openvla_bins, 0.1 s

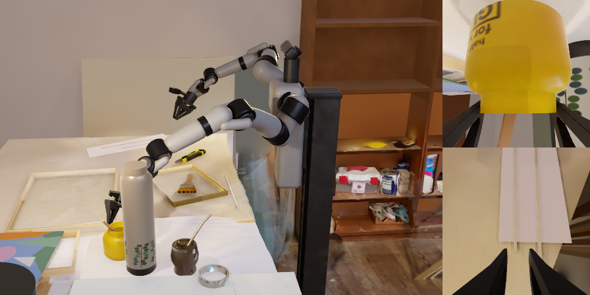R -211 -144 2439, -58 81 -8, -51 -29 81, 20. L -290 224 1487, -22 89 -41, 95 10 -28, 65. Base. Camera 810, 0 -94 -34

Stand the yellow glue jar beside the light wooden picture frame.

128 128 128 128 128 128 62 128 124 127 128 128 128 129 128 128 128
